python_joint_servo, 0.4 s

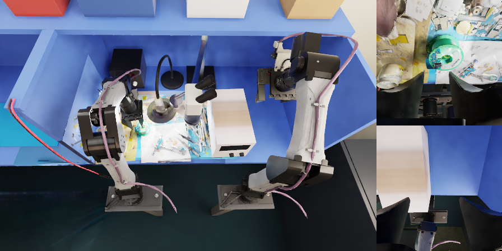R joints -11 86 111 -88 -6 -10, 278 -272 295, 46 1 -89, 1 -100 -1, 87. L joints 6 105 77 -63 5 -3, 297 242 63, 1 -10 -100, 15 -98 10, 43. Camera -117 33 852, 46 -3 -89, -2 -100 2
right.servo_j([-0.193, 1.509, 1.935, -1.529, -0.103, -0.179])
right.gripper.move(0.087)
left.servo_j([0.098, 1.829, 1.349, -1.094, 0.095, -0.052])
left.gripper.move(0.043)

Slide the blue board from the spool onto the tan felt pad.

left.servo_j([0.100, 1.833, 1.321, -1.063, 0.095, -0.049])
left.gripper.move(0.042)
